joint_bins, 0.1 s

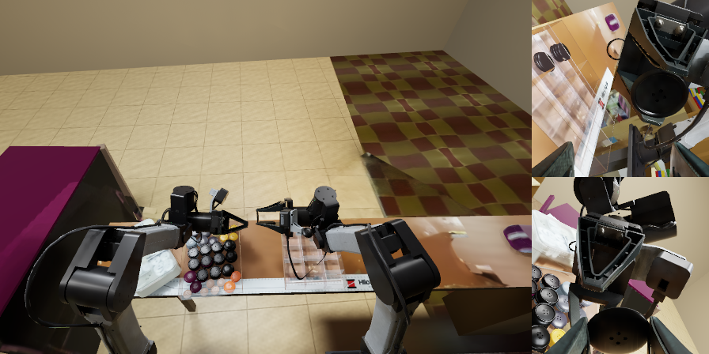R joints 16 109 49 56 -72 -46, 342 -6 182, 2 100 -2, 73 0 68, 35. L joints -10 107 51 25 80 -32, 338 46 152, -2 -100 -9, -46 -7 88, 55. Camera -53 -2 815, 65 -3 -76, -3 -100 1

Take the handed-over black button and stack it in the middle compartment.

124 116 140 48 138 87 84 132 131 156 58 106 176 143
